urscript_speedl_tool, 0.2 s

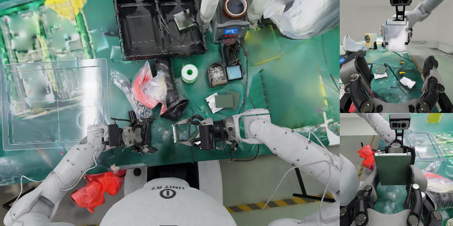R 13 728 -44, -99 14 -9, -9 1 100, 52. L -66 761 -52, 92 -39 9, 9 -1 -100, 94. Camera 977, -2 100 3, 100 2 0

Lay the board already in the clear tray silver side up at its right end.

speedl(in_tool([-0.002, -0.002, -0.003, -0.01, 0.00, 0.02]), a=5) # right
rq_move(230) # right
speedl(in_tool([0.000, 0.000, 0.000, 0.00, 0.00, 0.00]), a=5) # left
rq_move(57) # left
